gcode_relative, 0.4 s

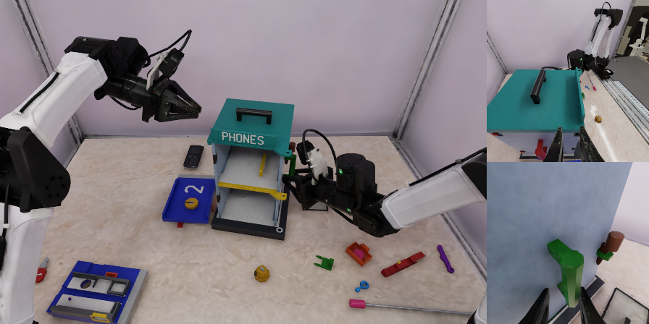R 393 -116 131, 74 61 -28, 63 -78 -1, 31. L 389 107 328, -20 -94 -26, -98 20 4, 18. Camera -174 19 664, 76 -2 -65, -2 -100 0

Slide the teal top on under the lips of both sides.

T1 G91 G1 X-1.8 Y1.7 Z-0.3 A0.0 B0.2 C0.4 S32.5
T2 G91 G1 X0.0 Y0.0 Z0.0 A0.0 B0.0 C0.0 S18.0
